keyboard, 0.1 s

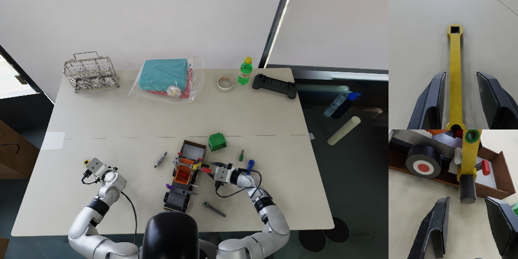R 74 945 336, -77 45 45, 25 -44 86, 37. L -378 959 334, -63 62 46, 58 -2 82, 33. Camera 995, 1 88 48, 100 -1 0

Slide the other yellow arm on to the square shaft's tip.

-
